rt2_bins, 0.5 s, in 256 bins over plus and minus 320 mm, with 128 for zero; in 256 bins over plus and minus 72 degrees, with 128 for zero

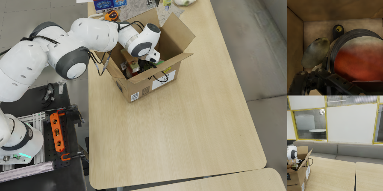R 555 302 87, -33 -9 -94, -28 96 1, 84. Camera 439 -392 1206, 11 44 -89, 97 -23 1

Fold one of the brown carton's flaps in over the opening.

0 128 128 164 128 128 128 122
